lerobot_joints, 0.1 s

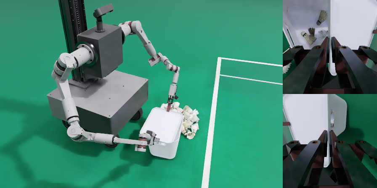R joints 144 -58 -143 -62 99 80 9, 559 -190 262, -9 68 -73, 9 -72 -69, 4. L joints -107 -63 136 -109 -52 68 -55, 517 144 265, 8 -61 -79, 10 -78 61, 4. Torso joints 27. Base. Camera 1039 -1273 1435, -39 73 -56, 88 47 0
{"right_j1.pos": 144.1, "right_j2.pos": -58.4, "right_j3.pos": -142.6, "right_j4.pos": -61.7, "right_j5.pos": 98.9, "right_j6.pos": 80.4, "right_j7.pos": 8.9, "right_grip.pos": 5, "left_j1.pos": -106.6, "left_j2.pos": -63.4, "left_j3.pos": 136.4, "left_j4.pos": -108.7, "left_j5.pos": -51.8, "left_j6.pos": 67.8, "left_j7.pos": -55.0, "left_grip.pos": 5, "t1.pos": 26.5, "forward.pos": 0.0, "left.pos": 0.0, "turn_left.pos": 0.0}

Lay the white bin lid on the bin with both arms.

{"right_j1.pos": 144.3, "right_j2.pos": -59.9, "right_j3.pos": -143.2, "right_j4.pos": -60.4, "right_j5.pos": 98.6, "right_j6.pos": 80.0, "right_j7.pos": 8.2, "right_grip.pos": 0, "left_j1.pos": -105.2, "left_j2.pos": -62.2, "left_j3.pos": 135.6, "left_j4.pos": -109.2, "left_j5.pos": -51.8, "left_j6.pos": 66.9, "left_j7.pos": -54.5, "left_grip.pos": 0, "t1.pos": 26.5, "forward.pos": 0.0, "left.pos": 0.0, "turn_left.pos": 0.0}
